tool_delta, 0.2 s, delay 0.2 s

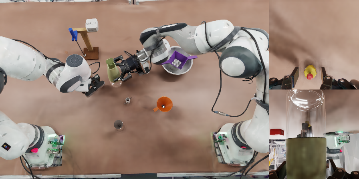R -138 920 413, -89 23 -40, 41 1 -91, 81. L -268 1030 373, 0 100 -1, -75 0 -66, 46. Camera 1055, -1 94 33, 100 1 0

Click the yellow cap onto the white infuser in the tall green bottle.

R500500500500500501460 L500501498500500500460
